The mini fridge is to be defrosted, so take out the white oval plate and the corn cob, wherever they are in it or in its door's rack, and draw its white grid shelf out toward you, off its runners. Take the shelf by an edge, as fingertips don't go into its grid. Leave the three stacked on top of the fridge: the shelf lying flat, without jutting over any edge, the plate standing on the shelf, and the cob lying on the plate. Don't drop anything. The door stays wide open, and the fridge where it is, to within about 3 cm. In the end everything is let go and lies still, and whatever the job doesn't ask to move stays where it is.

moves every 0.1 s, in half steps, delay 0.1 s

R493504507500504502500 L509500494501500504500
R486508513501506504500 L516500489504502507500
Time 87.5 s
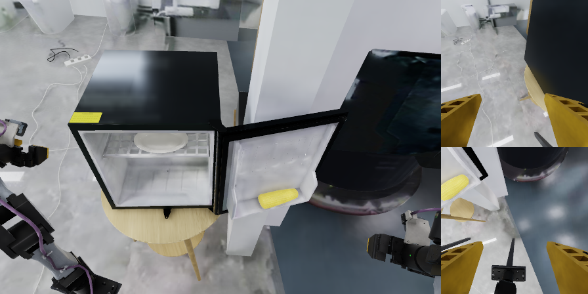C549 R623675314513589544596501470093 L355674397526556578595499469093

R466520533504516511495 L541500469508504519500
R448530553506524517495 L564486454517506531500
R426542576509536525491 L593472434526510548492
R419546592514548530494 L608462427534512558492
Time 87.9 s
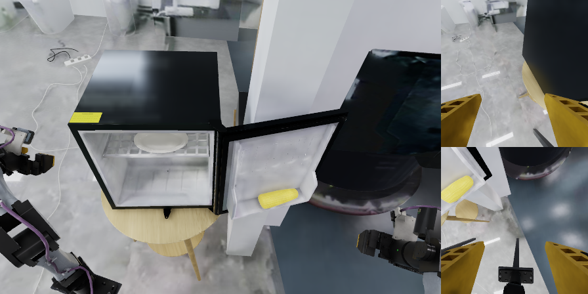C549 R614680320509590544594508466085 L364678390523557579595505468090

R413554603515558534491 L614468426538514566492
R412554610517564535494 L612476428540514567500
R411552614521568534491 L610482437542514567493
R411550614523570534494 L609486441542514565495
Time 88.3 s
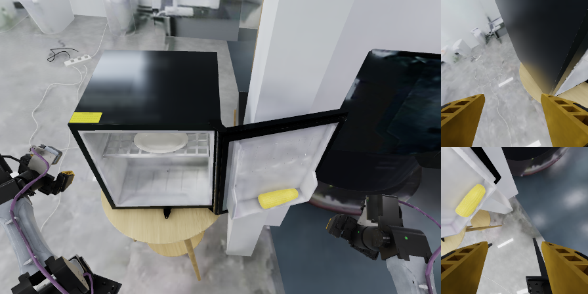C549 R597690334504589545582523447074 L386676376516548586585538463080

R411550616523570534491 L598484452543514561493
R409548616525572534494 L586482460544514556500
R414548611525568534500 L566482474542510549495
R417544604525566534500 L554484485541508543500
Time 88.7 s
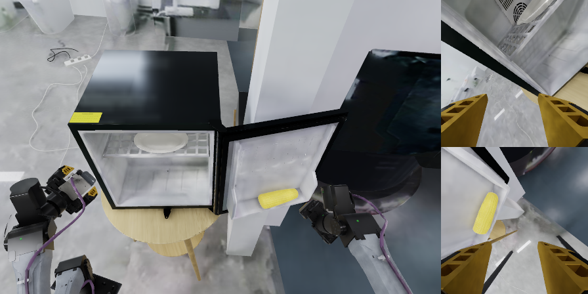C549 R580701350504587549560538429066 L408677367523536590562566458072

R429536594524558530500 L541478492542504536495
R438526586524554526500 L536472495546500534500
R450510573523544522500 L538468496547500529500
R457496568524538518500 L542464498548500527500
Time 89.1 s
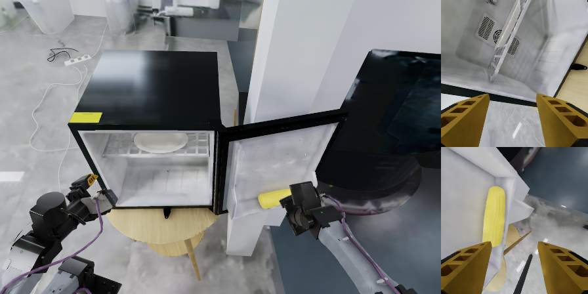C549 R569711360505585552537547420066 L422681363534529589539582458068

R470486555521530514500 L550462496550498527500
R480484543518524511500 L558460494552498524500
R488484531513516505500 L567460490550498525500
R495482524511510502500 L570464492548494523500
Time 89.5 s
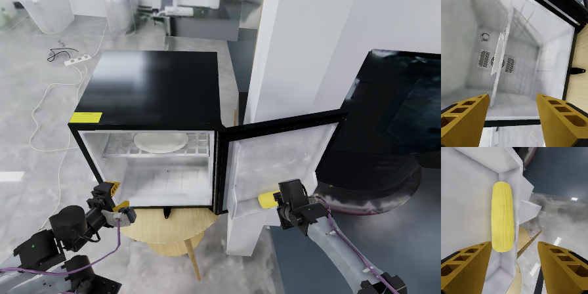C549 R566712365506582557525554419066 L438681359544519588516594471068

R494484520508506500500 L565464491543490520500
R495484517508506498500 L559462490540490514500
R495486515508504498500 L541458492534488505500
R495486515508504498500 L529458494528490498500
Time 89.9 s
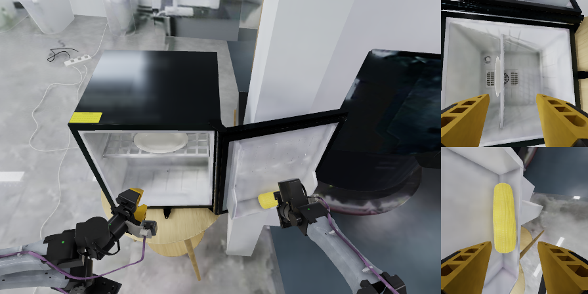C549 R566711366507581558524555420066 L453682355546513588496599488068

R495488513506502499500 L513460495521490494500
R498492509 L505464497514492491500
R499496504 L496468501510492488500
L492474502506492489500
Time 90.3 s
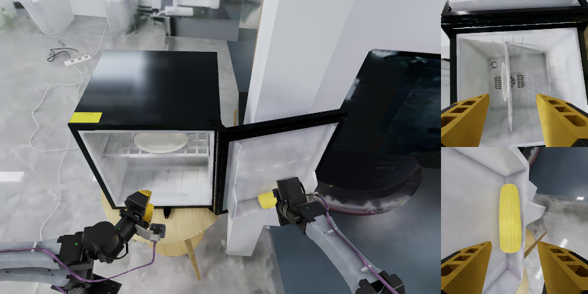C549 R565710368508580560523557421066 L456680354545507589494600495068

L490480502504494489500
L492482502504494489500
L492484500504496489500
L492484500502496489500
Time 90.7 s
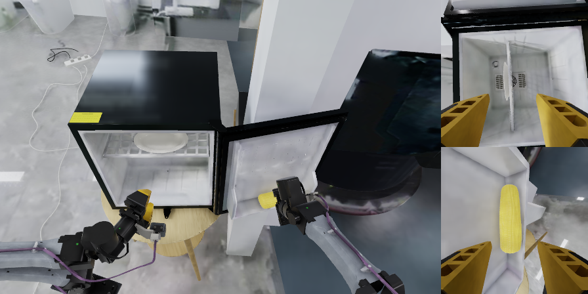C549 R565710368508580560523557421066 L456679355544505590495600497068

L494488499502496491500
L496490501501498494500
L496494501
hold
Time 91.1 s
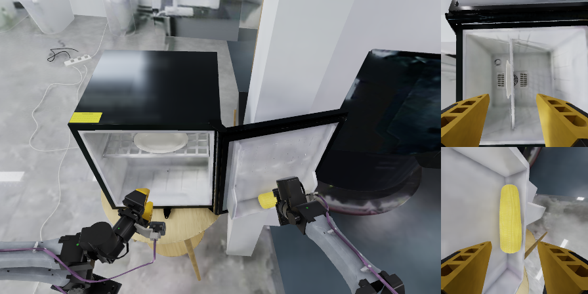C549 R565710368508580560523557421066 L455677355542503590498600497068

hold
hold
L502502508500500500493
L503500516500500500493
L508496539500500500483
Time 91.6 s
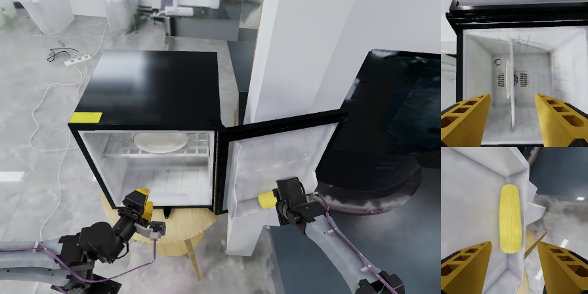C549 R565710368508580560523557421066 L455677355541503591499600497061

L513490556500502500486
L526484576500506500473
L537472584500512498480
L539458584502516491483
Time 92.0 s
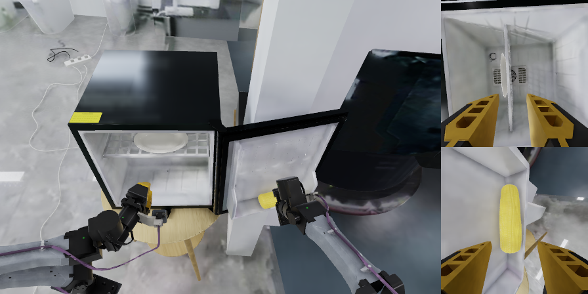C549 R565710368508580560523557421066 L454681368534507594494600495028

L540450578505518487493
L534452569505520487500
L532452565507518486500
L528452558508516488500
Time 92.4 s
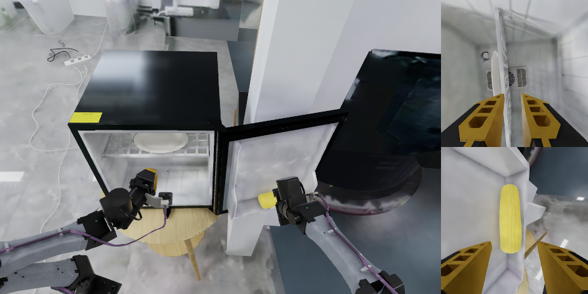C549 R565710368508580560523557421066 L456681382535509593494600493022

L525456554508516488500
L522458547508514488500
L519458543508512490500
L518458539508512490500
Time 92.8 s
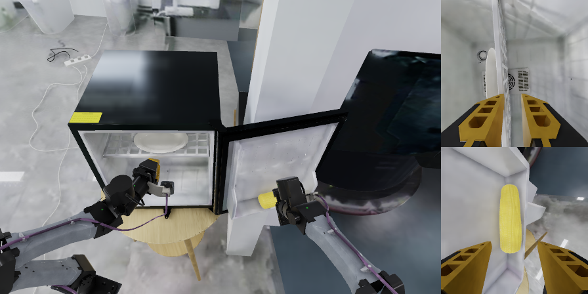C549 R565710368508580560523557421066 L457681390538509592495600492022

L516458540508510490500
L511458545508506490500
L502450553510502490500
L495438558514498487500
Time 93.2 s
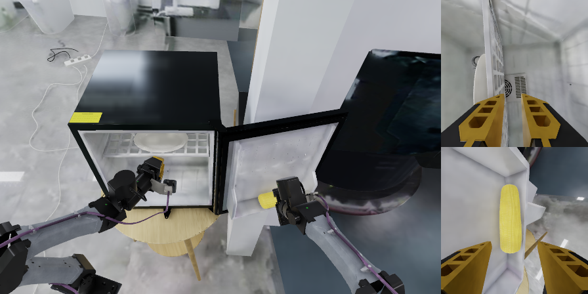C549 R565710368508580560523557421066 L460684393544513589492599489021

L490432563515494485500
L490436553514494487500
L502442530514500487500
L504442509514504487500
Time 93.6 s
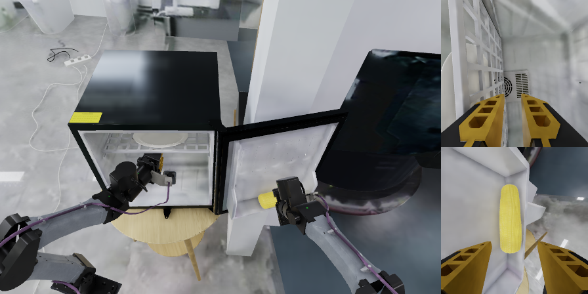C549 R565710368508580560523557421066 L458683401540512591493599490021

L502444500514504487500
L494446491512504487500
L484446483512504489500
L474446481512504489500
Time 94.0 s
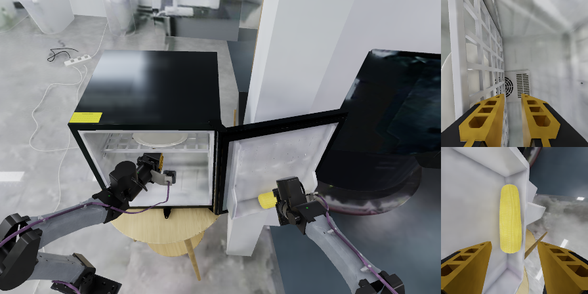C549 R565710368508580560523557421066 L457681400541510591494599491021

L466458482510502490500
L476472491507502493500
L487480495503504495500
L495480497503504495500
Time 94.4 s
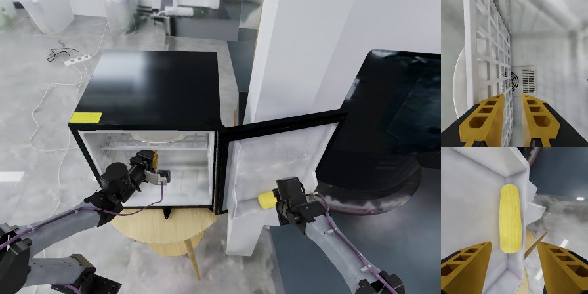C549 R565710368508580560523557421066 L454678398540507591497600494021

L495480497503504495500
L495480497503502495500
L495480497503502495500
L497482496
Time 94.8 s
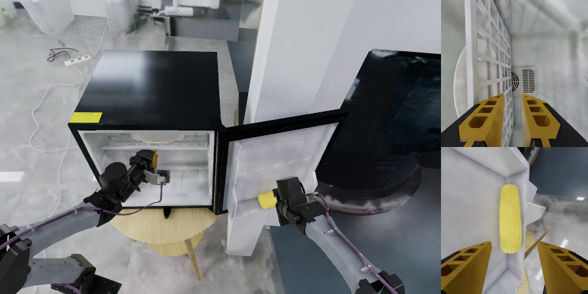C549 R565710368508580560523557421066 L453677398541506591497600495021

L498484498
L500490500
L502494500
L502494502
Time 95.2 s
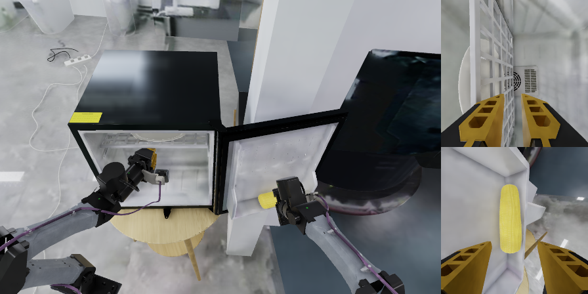C549 R565710368508580560523557421066 L453676398542505591498600495021

L500494502
L500494502
L500494502
L500494502
L500494502
L500494502
L500494502
L500494502
L500496500
hold
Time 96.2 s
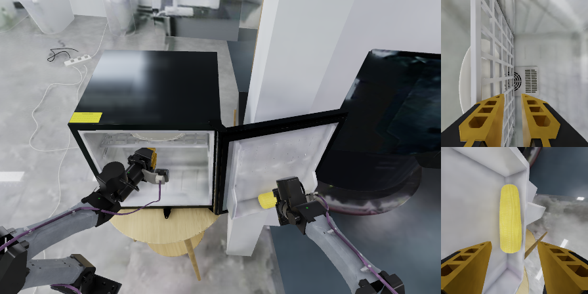C549 R565710368508580560523557421066 L453676398542505591499600495021

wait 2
L504512497
L505522497
L509534494
L509544494
L511554492
L513558491
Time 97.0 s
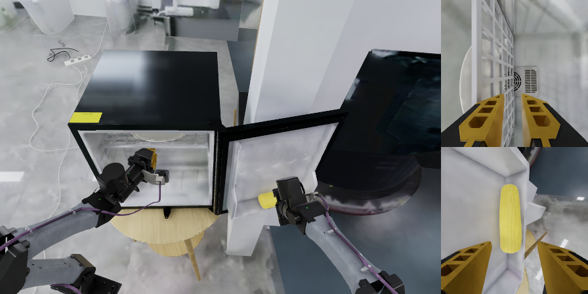C549 R565710368508580560523557421066 L453678397542504591499600496021

L511554492
L509548492
L507542486
L508538480
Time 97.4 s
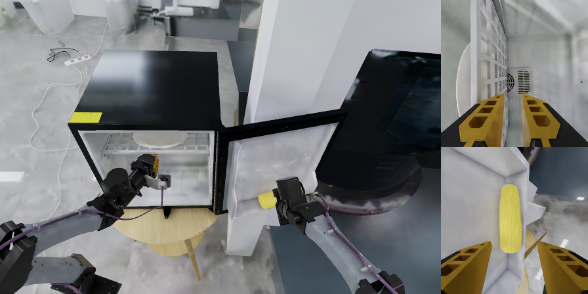C549 R565710368508580560523557421066 L454684397542505591498600495021

L511528463
L512518451
L510502447
L504486450
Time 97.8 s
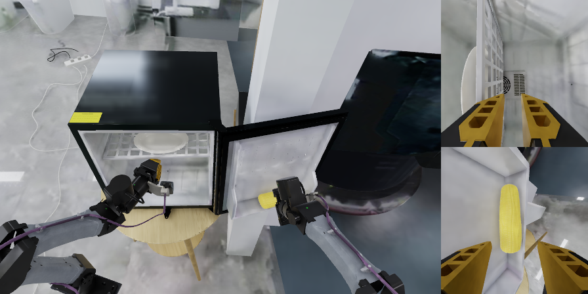C549 R565710368508580560523557421066 L458684391544504590499600496021

L498484468
L501494484493494507500
L503494495490494512500
L506486499490496512500
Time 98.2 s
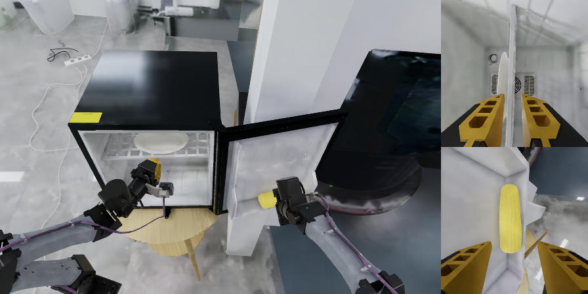C549 R565710367508580560523557421066 L458675387543498590503600500021

L505502497490498512500
L504524497488498513500
L504542497488498513500
L504544497488498513500
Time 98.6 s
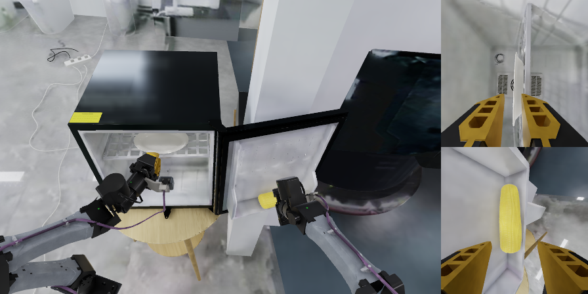C549 R565710367508580560523557421066 L458670387542499591503600500021

L505538497490500510500
L505536497492500510500
L504530497493500507500
L502526500495498507500
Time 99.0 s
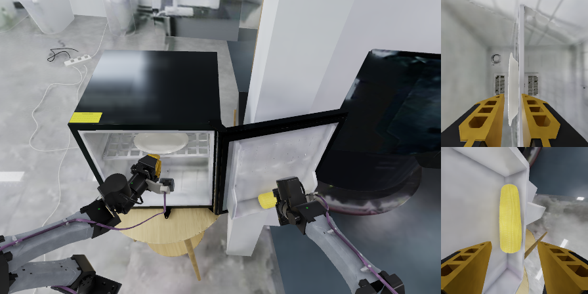C549 R565710367508580560523557421066 L459672387542501591501600498021

L500522500495498505500
L500520500
L500518502
L500514502
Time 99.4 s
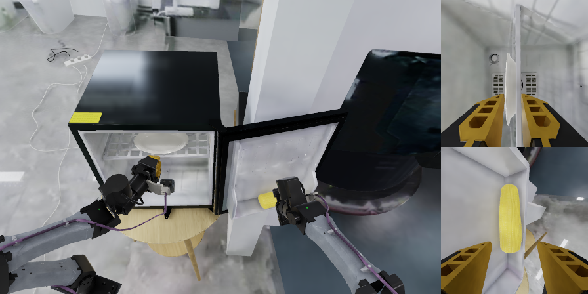C549 R565710367508580560523557421066 L458674387541503591500600497021

L502512500
L502508500
L502504500
hold
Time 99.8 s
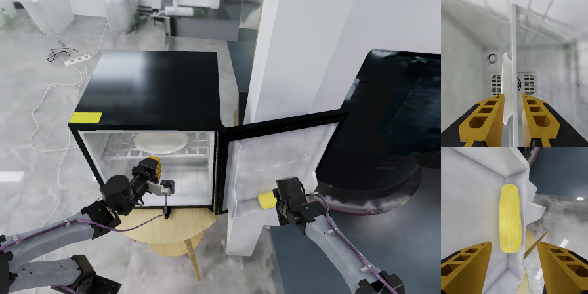C549 R565710367508580560523557421066 L459675387541504591499600496021

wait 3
L501500506
L500500512
L501500514
L499494516
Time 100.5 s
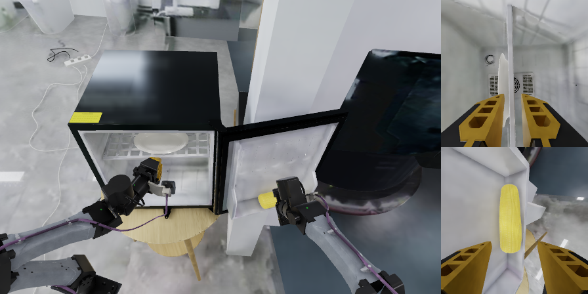C549 R565710367508580560523557421066 L459677387541507591497600494021

L498486519505502497500
L498480519505502495500
L500474518507504494500
L504468518509504492500
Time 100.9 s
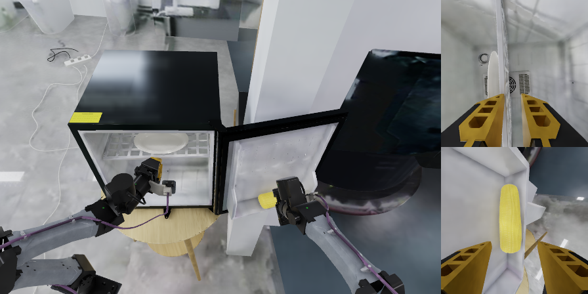C549 R565710367508580560523557421066 L459680390540510591495600492021

L502464520509504492500
L501462524511502492500
L501452524512502489500
L503446524514502487500
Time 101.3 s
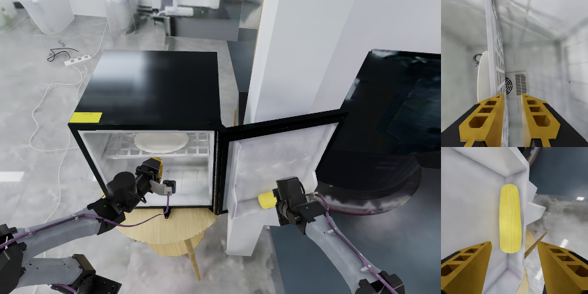C549 R565710367508580560523557421066 L458684392540513591493599489021

L503438524516504487500
L503434526518504486500
L501432526518502486500
L500428529517500484500
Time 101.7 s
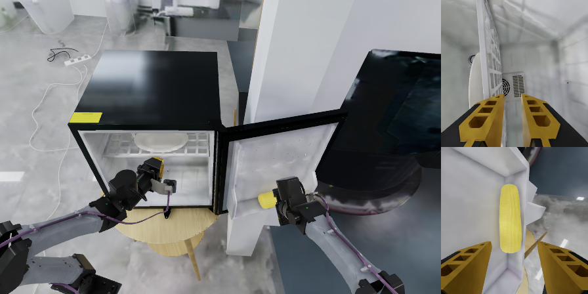C549 R565710367508580560523557421066 L459685393542515589492599487021

L497424533519498484500
L500500500500500500500
L500500500500500500500
L496496501
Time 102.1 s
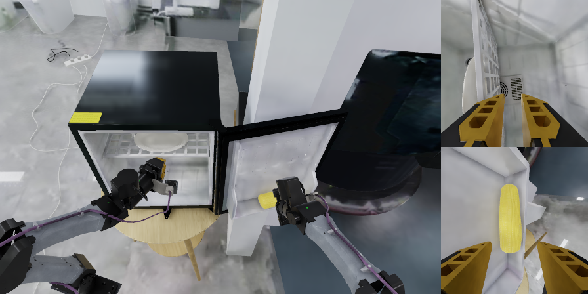C549 R565710367508580560523557421066 L461687394544516588491599486021

L495494503
L495494503
L488494480
L481494459
L466484444504498497507
L456468442507498493507
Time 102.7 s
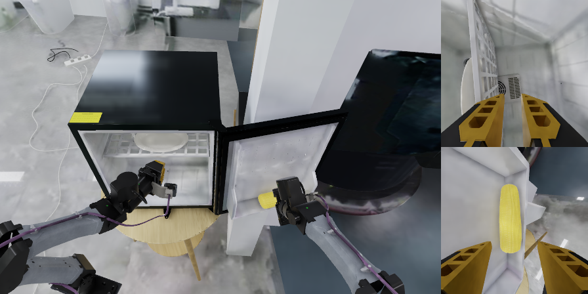C549 R565710367508580560523557421066 L459688389544517588489598486024

L434450458512498489524
L423446471512498487520
L420450486512500489527
L425452493512504489517
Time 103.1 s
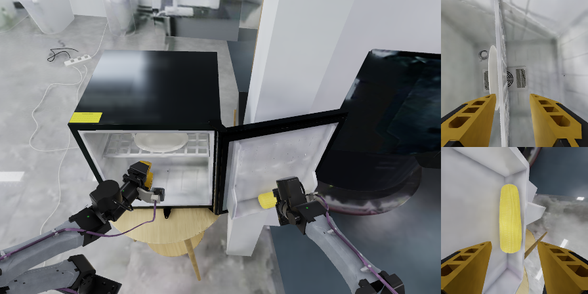C549 R565710367508580560523557421066 L447679384541507591497600493056

L447474511507508494509
L464488526504512499500
L485496536500514500500
L499490537502516500500
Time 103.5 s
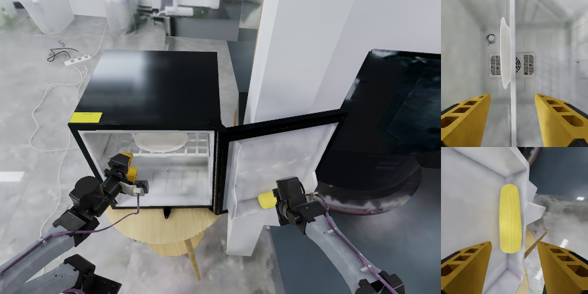C549 R565710367508580560523557421066 L436678388538506592499600494064

L511476534507514496500
L511452534515512493500
L509438523519510492483
L507440513519508492483
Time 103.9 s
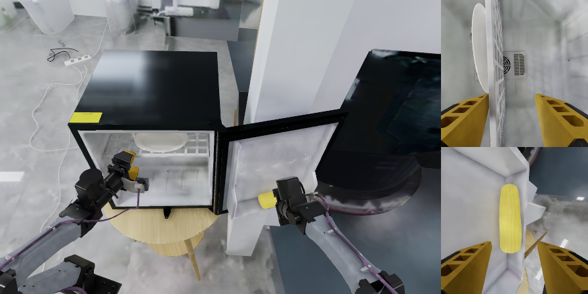C549 R565710367508580560523557421066 L437682394541511590497599489057

L505446503517506493474
L504456501513506495483
L507464503511506496480
L509472502507506496488
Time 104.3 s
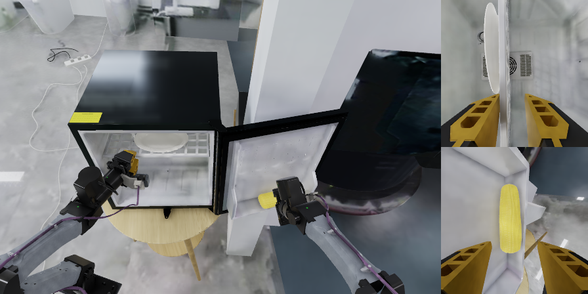C549 R565710367508580560523557421066 L437678395542506590499600494026

L518476507506504499494
L524482509
L529482514
L531482514
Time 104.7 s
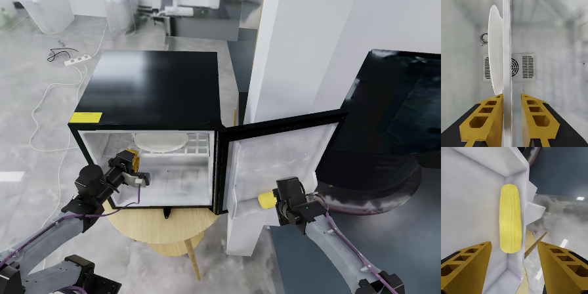C549 R565710367508580560523557421066 L440678396544506590499600494021

L528482519
L526482519
L527482521
L527482521505498497500
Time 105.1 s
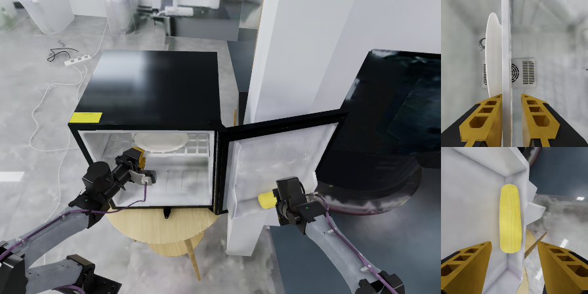C549 R565710367508580560523557421066 L445678399545506589499600494021

L529482521505498497500
L529482521505498497500
L526482519
L524482520
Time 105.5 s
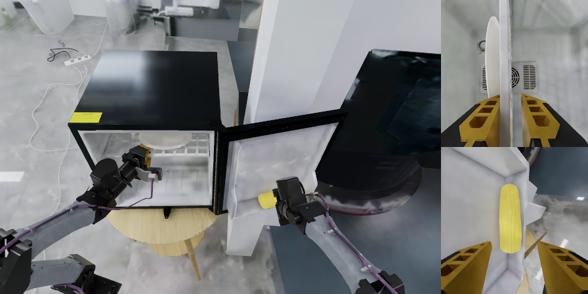C549 R565710367508580560523557421066 L449678401545506589499600494021

L515482511
L509482504
L501482496
L500482490
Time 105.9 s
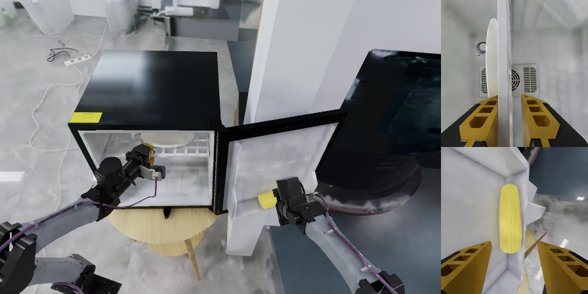C549 R565710367508580560523557421066 L450678403544506590499600494021

L499482484
L497482484
L496480480504500499509
L493482477504498499509
